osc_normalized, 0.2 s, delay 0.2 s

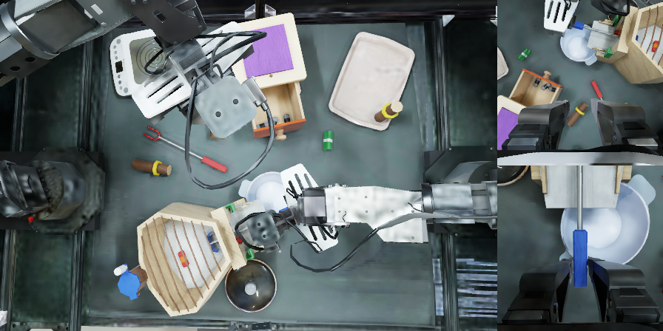R -33 -75 95, -7 14 -99, 92 39 0, 14. L 117 67 282, -30 -19 -94, -61 79 3, 26. Camera -1 5 702, 9 3 -100, 0 -100 -3

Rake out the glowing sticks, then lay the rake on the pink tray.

[0.022, -0.043, 0.006, 0.003, -0.016, 0.005, 1.00, 0.000, 0.000, 0.000, 0.000, 0.000, 0.000, 0.19]
